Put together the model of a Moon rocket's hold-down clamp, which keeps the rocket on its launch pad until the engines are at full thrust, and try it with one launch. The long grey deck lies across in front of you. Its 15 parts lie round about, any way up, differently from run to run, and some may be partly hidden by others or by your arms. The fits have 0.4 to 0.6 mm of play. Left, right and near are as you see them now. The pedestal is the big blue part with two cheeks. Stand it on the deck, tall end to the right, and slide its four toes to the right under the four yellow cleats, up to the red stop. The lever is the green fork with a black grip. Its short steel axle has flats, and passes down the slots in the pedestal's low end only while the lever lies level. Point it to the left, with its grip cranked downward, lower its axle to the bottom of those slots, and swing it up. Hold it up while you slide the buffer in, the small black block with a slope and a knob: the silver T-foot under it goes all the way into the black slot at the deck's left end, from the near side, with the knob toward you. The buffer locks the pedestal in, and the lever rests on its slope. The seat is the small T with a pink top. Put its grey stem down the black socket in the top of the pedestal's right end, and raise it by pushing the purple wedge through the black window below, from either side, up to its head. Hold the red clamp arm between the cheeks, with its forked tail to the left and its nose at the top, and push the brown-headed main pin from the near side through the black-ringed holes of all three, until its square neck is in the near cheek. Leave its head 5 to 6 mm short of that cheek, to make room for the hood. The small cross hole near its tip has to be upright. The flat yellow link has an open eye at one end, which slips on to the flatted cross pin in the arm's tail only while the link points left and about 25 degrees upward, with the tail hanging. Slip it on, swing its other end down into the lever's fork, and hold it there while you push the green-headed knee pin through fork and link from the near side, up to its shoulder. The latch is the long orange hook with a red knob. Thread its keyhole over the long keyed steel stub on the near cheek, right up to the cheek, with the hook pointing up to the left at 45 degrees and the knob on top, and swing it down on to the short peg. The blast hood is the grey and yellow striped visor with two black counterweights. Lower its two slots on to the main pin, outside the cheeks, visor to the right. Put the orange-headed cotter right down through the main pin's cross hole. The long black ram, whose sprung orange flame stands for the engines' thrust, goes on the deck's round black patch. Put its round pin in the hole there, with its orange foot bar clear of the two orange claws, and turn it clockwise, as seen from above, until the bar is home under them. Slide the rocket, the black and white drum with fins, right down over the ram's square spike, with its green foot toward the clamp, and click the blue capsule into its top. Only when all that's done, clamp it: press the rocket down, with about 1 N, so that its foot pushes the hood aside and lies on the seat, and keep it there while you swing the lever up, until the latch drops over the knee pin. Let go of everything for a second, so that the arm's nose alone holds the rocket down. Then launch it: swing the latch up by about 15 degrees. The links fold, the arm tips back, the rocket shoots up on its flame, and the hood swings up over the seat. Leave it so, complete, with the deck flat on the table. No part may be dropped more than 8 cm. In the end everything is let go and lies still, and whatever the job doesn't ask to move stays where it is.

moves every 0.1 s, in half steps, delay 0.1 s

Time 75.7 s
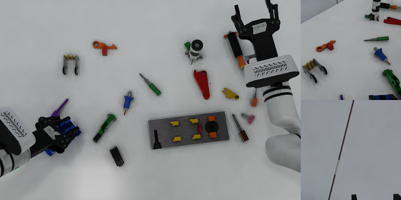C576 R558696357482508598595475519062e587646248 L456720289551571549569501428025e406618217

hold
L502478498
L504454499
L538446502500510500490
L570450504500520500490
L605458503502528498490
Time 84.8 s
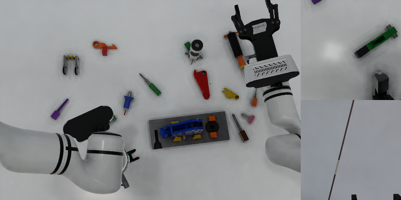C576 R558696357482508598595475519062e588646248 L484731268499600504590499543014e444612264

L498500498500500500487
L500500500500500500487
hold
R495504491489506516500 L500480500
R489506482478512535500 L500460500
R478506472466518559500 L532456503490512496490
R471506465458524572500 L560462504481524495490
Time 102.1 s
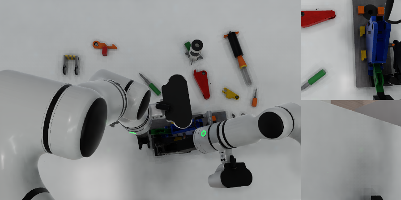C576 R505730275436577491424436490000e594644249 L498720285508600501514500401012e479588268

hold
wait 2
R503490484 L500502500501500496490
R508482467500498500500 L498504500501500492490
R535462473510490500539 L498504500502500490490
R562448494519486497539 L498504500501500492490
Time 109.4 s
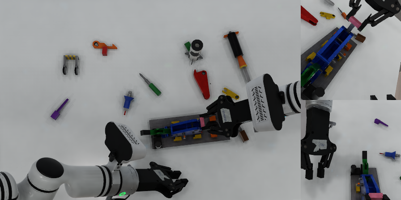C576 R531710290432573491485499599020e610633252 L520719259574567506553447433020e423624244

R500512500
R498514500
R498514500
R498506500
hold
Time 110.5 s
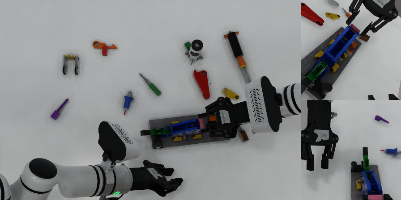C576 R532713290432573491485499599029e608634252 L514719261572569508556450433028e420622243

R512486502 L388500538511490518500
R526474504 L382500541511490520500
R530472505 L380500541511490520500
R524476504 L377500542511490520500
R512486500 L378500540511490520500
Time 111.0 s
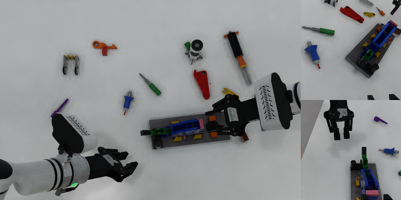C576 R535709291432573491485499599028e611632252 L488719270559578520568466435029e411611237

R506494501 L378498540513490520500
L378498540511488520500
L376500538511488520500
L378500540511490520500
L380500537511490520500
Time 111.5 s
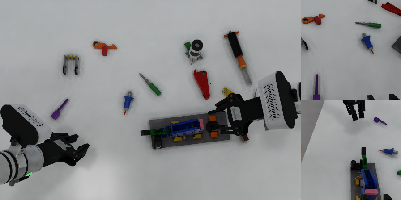C576 R536708291432573491485499599028e612631252 L459719279543584532578484439029e406604230

L395498533509492518500
L411498526508492515500
L436498520506494511500
L451500514505496507500
L472500508
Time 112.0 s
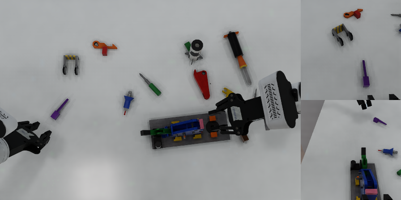C576 R537708291432573491485499599028e612631252 L438719286530586540582498443029e404601226

L487500504
hold
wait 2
L511512520500500502493
L524526538500500502493
L538538549502502500495
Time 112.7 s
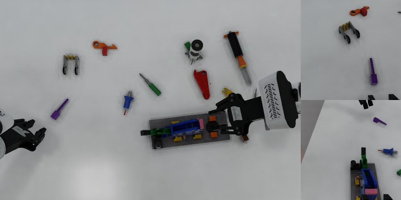C576 R537708291432573491485499599028e612631252 L436721288528587541583499444025e405603227

L536546549
L527544535
L518536523
L511522510
L507510505
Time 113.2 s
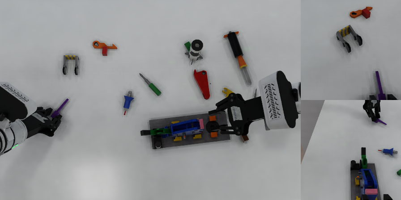C576 R537708291432573491485499599028e612631252 L442730297528586541583500444023e411613235

L502502502500500500477
L500500500500500500477
L500498500500500500488
L500498500500500500489
L500500500500500500489
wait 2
L500474500
L502448500
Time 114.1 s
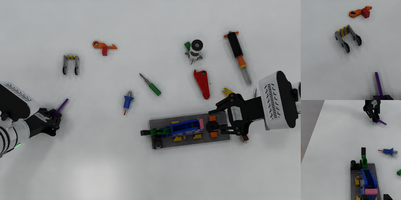C576 R537708291432573491485499599028e612631252 L443730297529586541583500444012e411612236

L514414498500504500490
L530396493500508502490
L551388488499512504490
L565390485499516504490
L586398482497520504490
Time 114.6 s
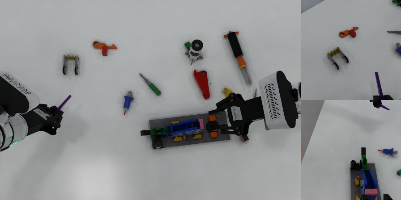C576 R537708291432573491485499599028e612631252 L450709294530588538580500439012e411590241

L595408479497522506490
L610426474499526506490
L618440471499528506490
L627466467497530506490
L632484465497532508490
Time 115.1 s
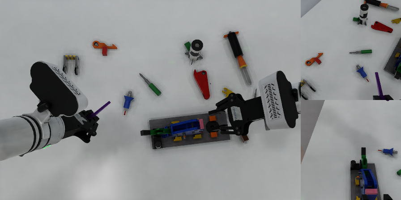C576 R537708291432573491485499599028e612631252 L475691288532590530567501426012e427569252

L628514461495530507490
L626534460495530507490
L616558461495528507490
L611572464497526506490
L597590466495522505490
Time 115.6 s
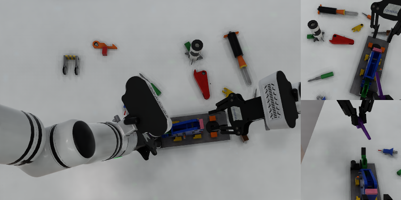C576 R537708291432573491485499599028e612631252 L505698280532593519548502412012e456571265

L588598468495520505490
L569604475495516503490
L555606477498514502490
L531584473498508502490
L518560463
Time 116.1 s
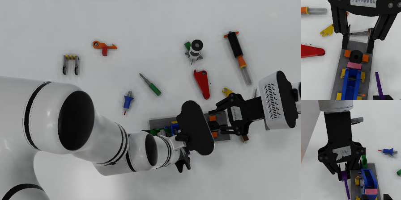C576 R537708291432573491485499599028e612631252 L522721274531594513535501406011e476592269

L507534469
L505522470
L505514472
L505514470
L505514470
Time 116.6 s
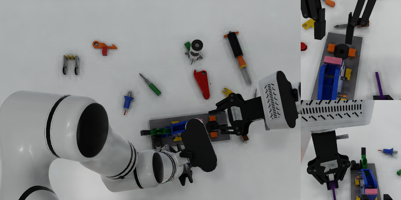C576 R537708291432573491485499599028e612631252 L524728268531594512534501406011e478600268

L505514470
L503510480
L504504490
L503500496
L503500496
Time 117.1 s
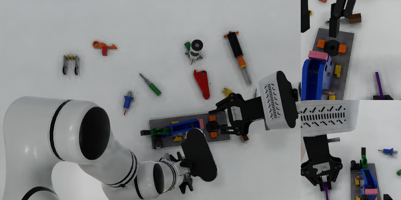C576 R537708291432573491485499599028e612631252 L524730264531594512534500406011e478603267

hold
L503500496
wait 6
R495498493510482500500 L500500500500500500514
R492494487521464497500 L500500500500500500511
R485492479533442495500 L500500500500500500508
R482494473541426497500
R481496470543420497500 L494480497
R479498468543418497500 L487460496
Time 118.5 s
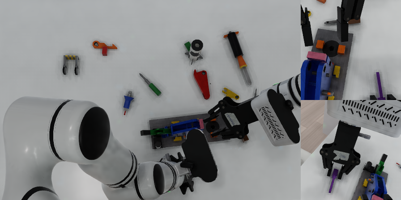C576 R534707286440578481443475579028e609628257 L524730263531594511534500406021e477602268

R477498466542416501500 L462442508
R477500466542414501500 L440436516
R481502468542414501500 L420436515
R477502468540414503500e469502515 L406440507
R479504468540414505500e468506511 L412450506
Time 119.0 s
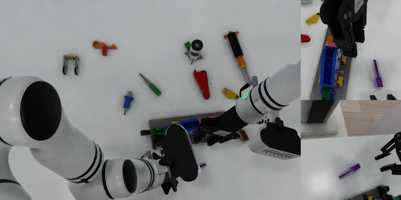C576 R530707279458587475410457504028e602625263 L512716264532594511532500405021e466591270

R473502467537412506500 L425456510
R477504468537412506500 L448468510
R479506468536412504500 L460478508
R479510468536412504500 L479490503
R477510468536412506500 L489496502
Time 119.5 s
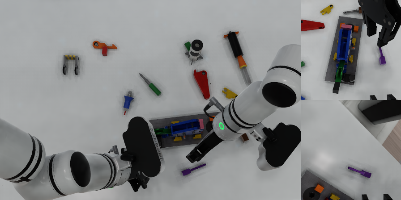C576 R526709272473594479441466427028e595625266 L499708265531594511534500406021e451582267

R477510466534412506500
R477512466532412505500e471506505
R479514468528418505500e471510501
R481514468526428502500
R486512477520446501500
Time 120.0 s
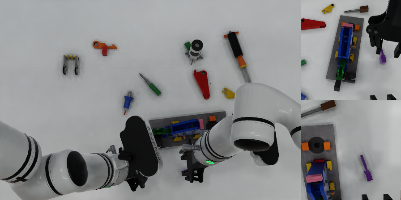C576 R521712265481598490511492401028e589625268 L498707265531594511534500406021e450581267

R487510480512460502500
R495506493506482501500
R496502497
hold
hold
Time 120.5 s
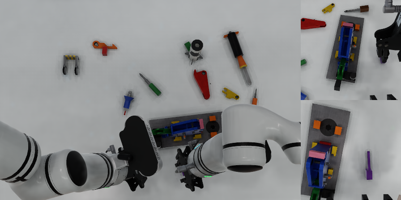C576 R520714262483598493533499406028e586626268 L498707265531594511534500406021e450581267

R504526501500496498494
R510550502499494494494
R514570500497498493500
R510576500499498494500
R505562497
R497544493
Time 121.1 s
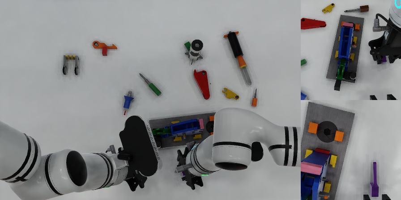C576 R522727263487599492537498407023e583630266 L498707265531594511534500406021e450581267

R497524495
R500510498
R500502500500500500478
R500502500500500500478
R500500500500500500488
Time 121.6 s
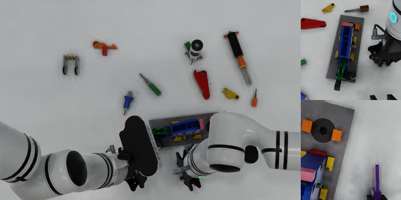C576 R521732263487599492537497407012e582632264 L498707265531594511534500406021e449581267

R498500500500500500490
R498500498500500500490
R500500498500500500490
R500478500 L515500492489488490500
R500458500 L529500485477474480500
R507456505504470501490 L544498479465456470500
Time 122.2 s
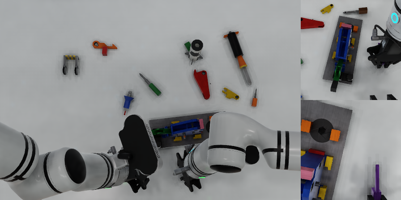C576 R522729262488599492536497407011e582631265 L500707263535593508538493408021e446583266

R517464507506444499490 L553498474456446462500
R526476513509430495490 L560498469450440457500
R530486513511422496490 L560498469447436455500
R530488513511420496490 L562498466445436454500
R530488513511420496490 L563500464445436454500
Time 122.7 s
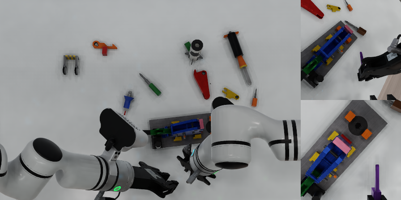C576 R527723264494600493581501441011e582623270 L515706256565576497563444447021e427601257

R528488513511420496490 L558500467450442459500
R529488511511422496490 L552500470456448462500
R524494512509432497490e510490504 L540498480468462472500
R520498515507444497490e510498500 L529500485477474480500
R511508520502472498490 L517498495488486490500
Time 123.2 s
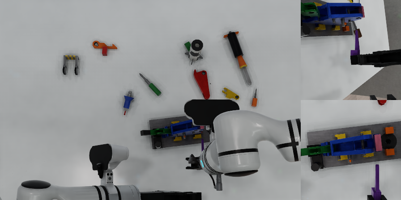C576 R533721267499600499600501507011e582618273 L527705249585552505553415499021e418624238

R502516527502494500490 L506502499494494497500
R501512518 L501500504
R501504504
hold
hold
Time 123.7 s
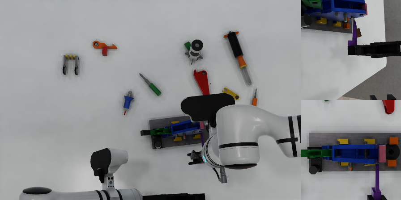C576 R534722271500600500599500514011e582618273 L528705249586550507550414504021e418627236

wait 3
R500500500494500497490
R500500498490500496490
R497498504488500496490
R499496504485500495490
R499496506487502496490
R501498508490504496490
